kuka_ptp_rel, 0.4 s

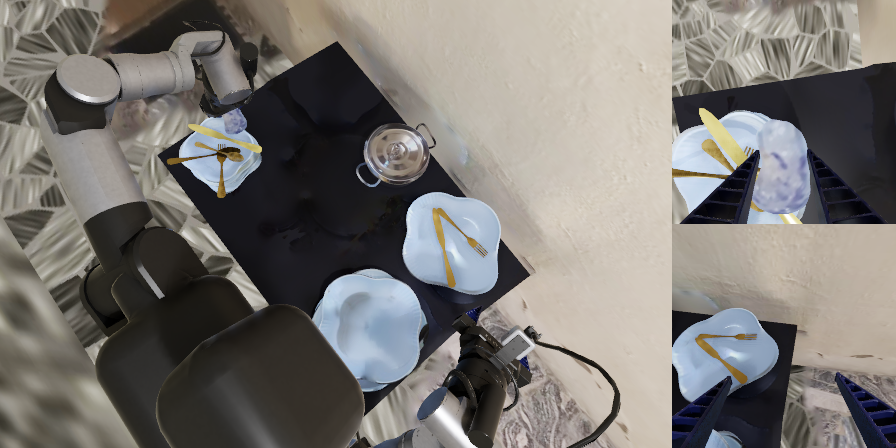R joints -10 -6 -7 -139 -15 88 -92, 433 -217 218, 80 14 -59, 14 -99 -4, 103. L joints -47 98 -67 -89 82 63 -5, 292 584 135, -2 34 -94, 99 -15 -7, 49. Camera 164 -13 1098, 15 19 -97, 78 -62 0

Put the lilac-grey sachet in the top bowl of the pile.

L: PTP_REL {A1 1.73, A2 4.65, A3 -1.24, A4 -10.33, A5 -0.58, A6 1.73, A7 -12.97}
L: GRIP(45.5)
